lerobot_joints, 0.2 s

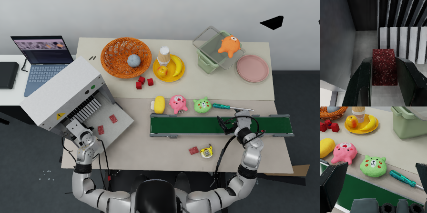R joints -29 -67 -27 4 39 57 46, 351 -293 226, 84 34 -43, 38 -93 -1, 82. L joints -26 65 2 -3 -94 36 69, 324 385 124, 57 64 -52, 73 -68 -2, 26. Camera 79 -5 1034, 36 0 -93, 0 -100 0
{"right_j1.pos": -28.6, "right_j2.pos": -67.2, "right_j3.pos": -26.9, "right_j4.pos": 4.1, "right_j5.pos": 38.7, "right_j6.pos": 57.2, "right_j7.pos": 46.3, "right_grip.pos": 100, "left_j1.pos": -26.3, "left_j2.pos": 65.5, "left_j3.pos": 2.5, "left_j4.pos": -2.8, "left_j5.pos": -93.9, "left_j6.pos": 35.5, "left_j7.pos": 69.5, "left_grip.pos": 31}

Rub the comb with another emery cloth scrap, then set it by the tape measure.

{"right_j1.pos": -28.6, "right_j2.pos": -67.2, "right_j3.pos": -26.9, "right_j4.pos": 4.1, "right_j5.pos": 38.7, "right_j6.pos": 57.2, "right_j7.pos": 46.3, "right_grip.pos": 100, "left_j1.pos": -28.4, "left_j2.pos": 64.2, "left_j3.pos": 7.8, "left_j4.pos": -9.1, "left_j5.pos": -99.2, "left_j6.pos": 41.2, "left_j7.pos": 78.9, "left_grip.pos": 0}
